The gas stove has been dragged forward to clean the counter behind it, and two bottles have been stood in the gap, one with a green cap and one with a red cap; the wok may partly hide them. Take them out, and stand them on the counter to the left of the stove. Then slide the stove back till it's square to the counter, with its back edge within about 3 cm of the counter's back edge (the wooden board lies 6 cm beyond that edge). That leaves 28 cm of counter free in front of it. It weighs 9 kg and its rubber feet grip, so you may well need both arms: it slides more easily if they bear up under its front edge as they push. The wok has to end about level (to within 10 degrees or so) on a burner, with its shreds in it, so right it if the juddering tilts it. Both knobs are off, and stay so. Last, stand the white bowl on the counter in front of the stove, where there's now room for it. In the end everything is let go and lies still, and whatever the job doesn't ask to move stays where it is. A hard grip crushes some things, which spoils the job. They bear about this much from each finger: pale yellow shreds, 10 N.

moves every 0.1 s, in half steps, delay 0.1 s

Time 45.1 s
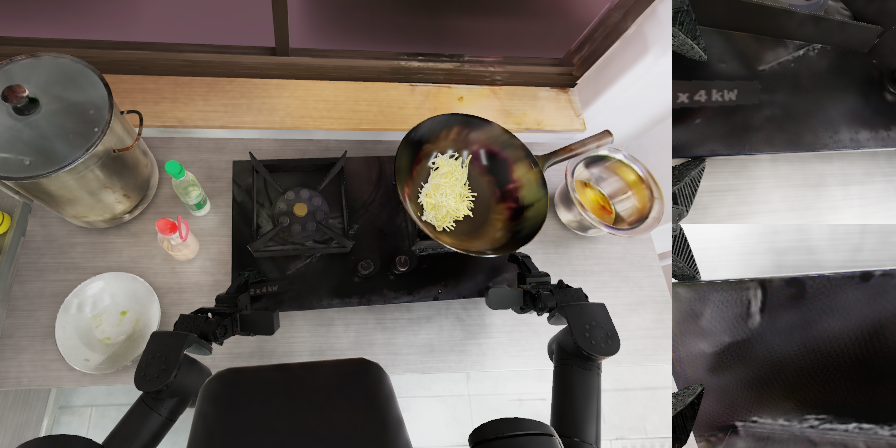C570 R638753302508592539492461592084e605669201 L483751289539583540509540409085e419678188

R489486491 L499502492
R494488506504500500500 L498498504
R497486520504500500500 L497494514502500500500
R498488526 L499496520
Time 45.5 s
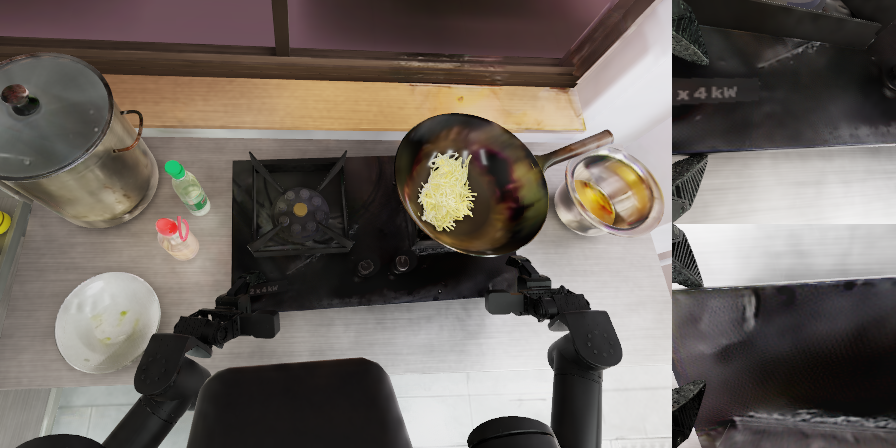C570 R636751301507591541492459591081e604669197 L483750288539583540508541409081e418678188

R497484536508498499500 L498490526506498500500
R497474542512496499500 L494482532508496499500
R497468544514496501500 L492480533508496499500
R496460550516498501500 L493474541510496499500
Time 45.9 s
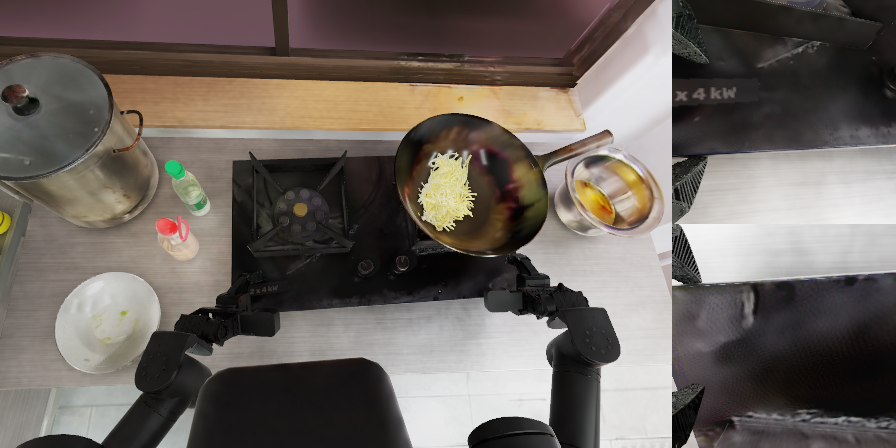C570 R636752302507591541492460591085e604669199 L483751288539583540508540409083e419678189

R496454558518498499495 L491472549512496501500
R496448562518498499495 L492472553514496501500
R495446565518498499505 L492468555516496501506
R495442567520498501500 L488464557516496499500
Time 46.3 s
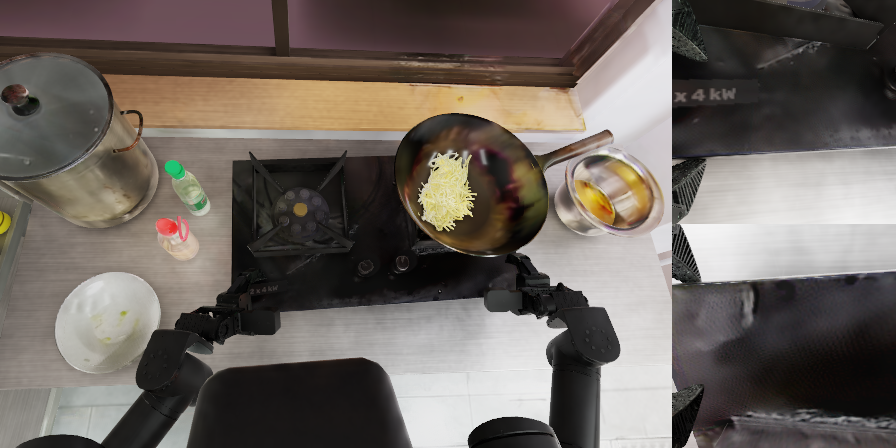C570 R636752302507591541492460591086e604669199 L483751289539583540508540409085e419678189

R493438569520496501500 L486460561516496499500
R491438575520496501500 L484458563516496501500
R490428589524496500500e504504524 L481448578518496501500e500506524
R490436585522496500500 L481450576518496501500
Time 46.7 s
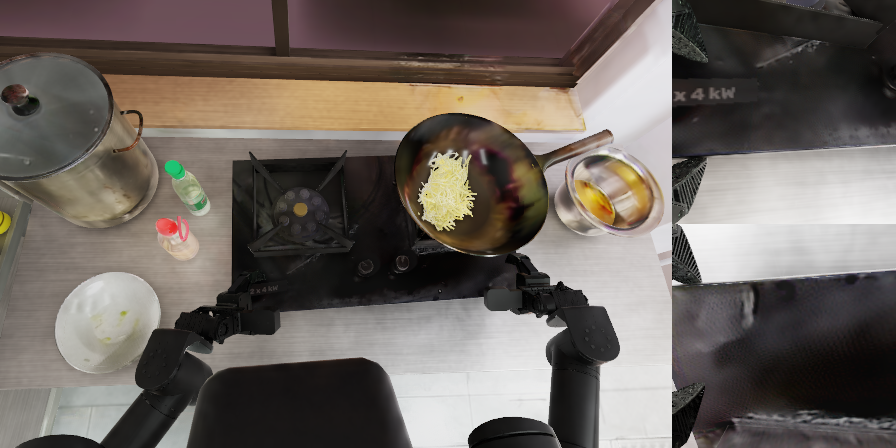C570 R636752303508591540493460591085e604670200 L483751290540583539507539408084e419678190

R488436581522496500500 L479452574518494501500
R487426601526496500500e502504530 L480444586520494501500e500508528
R487430593526496500500 L482450584520496501500
R483420599528496500500e504502524 L475442598524494502500e500508532
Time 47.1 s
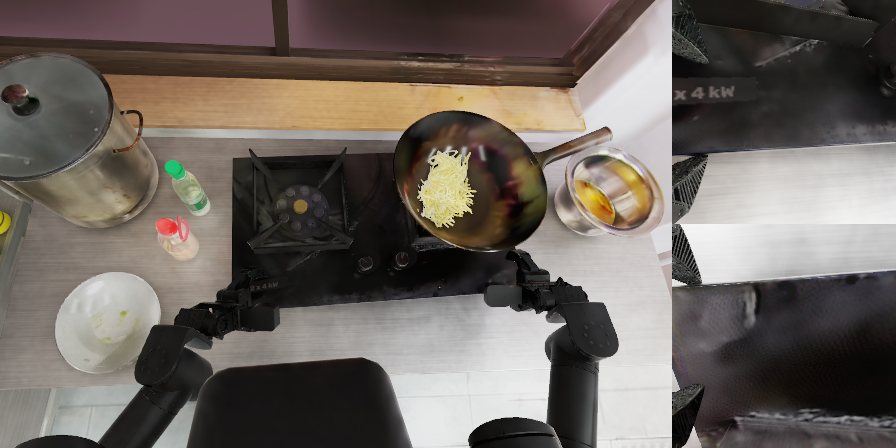C570 R636752304508591540493460592085e604670201 L483750290540583538507539408083e419679191

R484428587524496500500 L474446588520494503500
R485418595526496500500e504500522 L477450578518494501500
R486426587524496500500 L480440588520494501500e500508530
R484428581524494500500 L478446580518494501500
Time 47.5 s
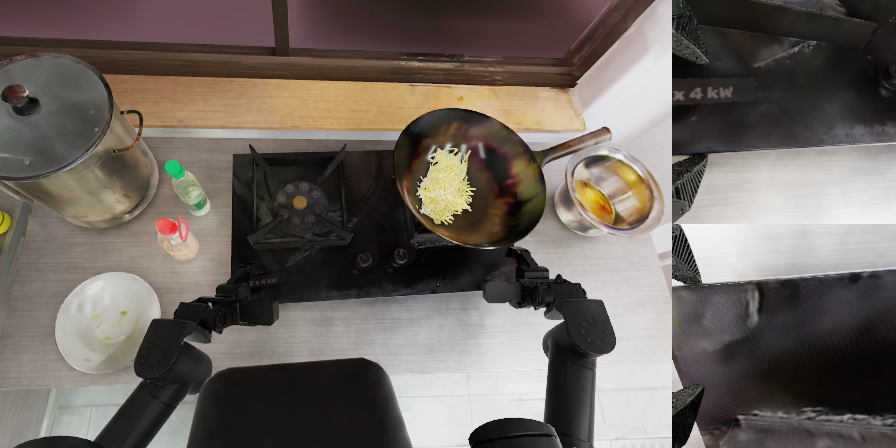C570 R636751306509591541494460591085e603671202 L483750293541583538507539408082e419679193

R480424588524494502500e504502522 L473438596522494502500e500506530
R477422596524494502500e502502526 L476450586520494503500
R482430585524496500500e502502522 L477442594524494500500e502506528
R482426587524494500500 L476448586520496501500
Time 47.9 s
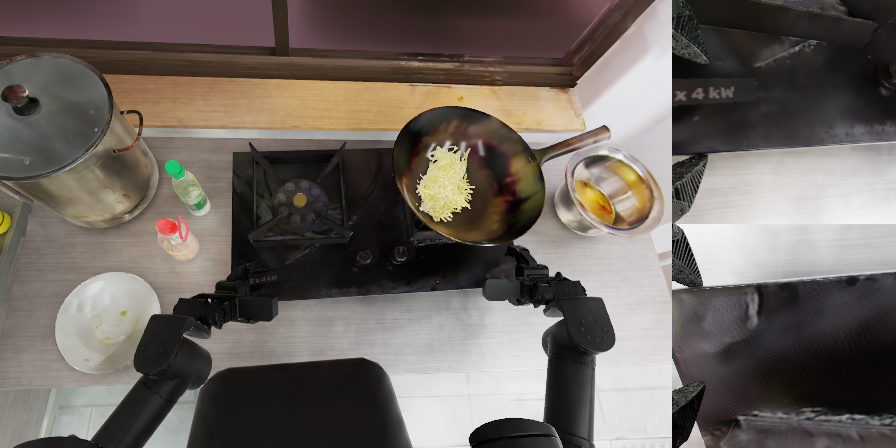C570 R636752305509592539494461592082e603671203 L482750295540583538506539408083e419680195

R477404620532494502500e502504532 L483452575520494501500
R479416606528494500500e502502530 L483454573520494501500
R474396634534492502500e503504538 L486448585522494500500e504506526
R482430589522496500500 L485454575518494501500
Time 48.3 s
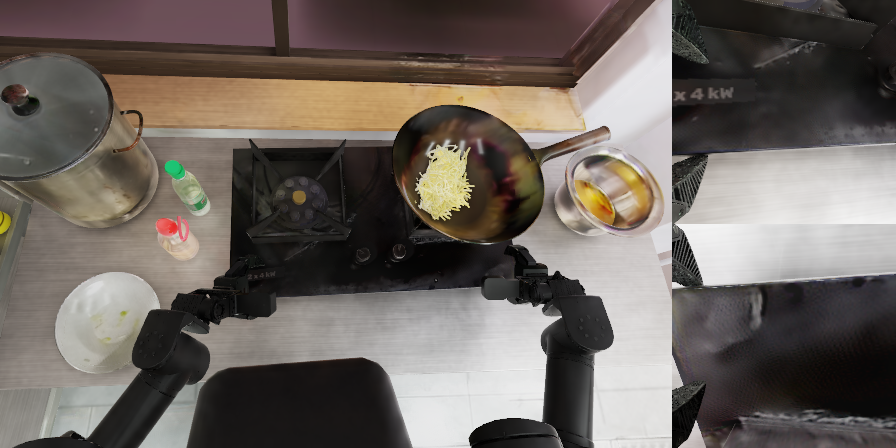C570 R636752307509591540494461592081e603671203 L481750297540583538506539408083e418680196

R476412616530494502500e502504534 L488452561518496499500e501504516
R480430588524494502500 L487454565518496501500
R473404628534492502500e503504538 L484442589524494500500e504506526
R481432596524494500500 L484448587522494500500e504506530
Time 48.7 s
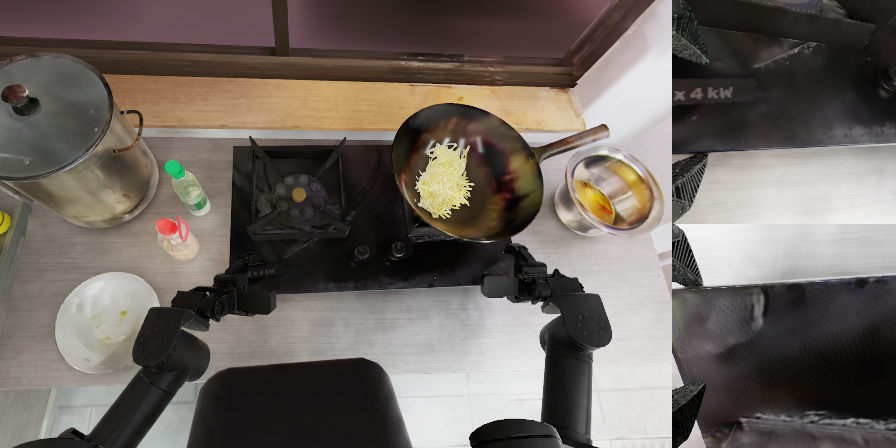C570 R636752307509592539495461592081e603671204 L481749298540583539506540408081e418680197

R475412622532492502500e503504538 L485456573516494499500
R500500500500500500500 L500500500500500500500
R500500500500500500500 L500500500
R501506490 L498494506
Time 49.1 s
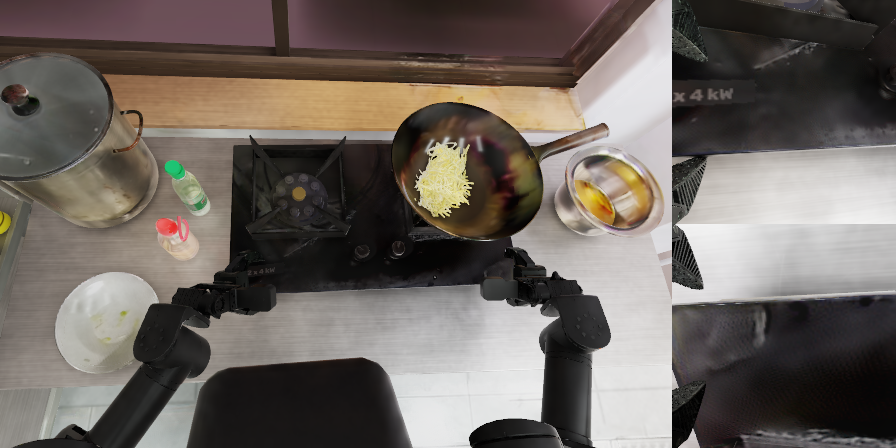C570 R636753307510592539495462592081e603671204 L481750299540583538506539408084e419680198

R503514480 L498494506
R501506490 L496494504
R501506492 L496494506
R501506492 L498496506
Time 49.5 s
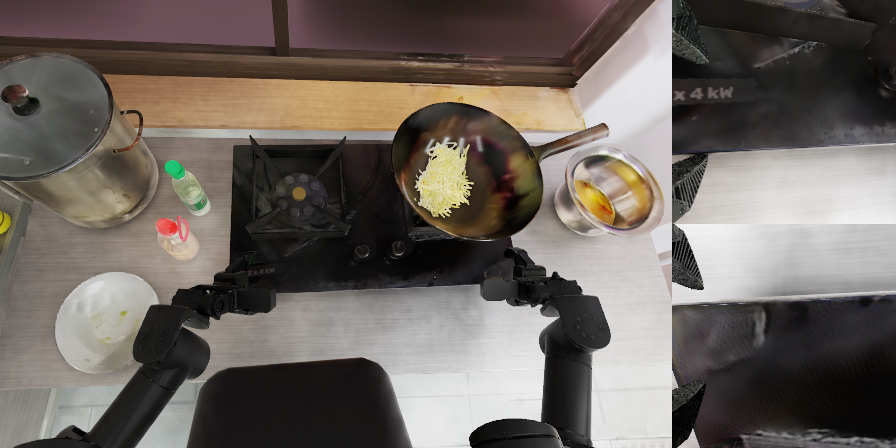C570 R636754306510592538495462592081e603671204 L481750299540583538506540408081e419680198

R502504494 L499496508
R502504494 L499496508
R500502496 L496496506
L496496506
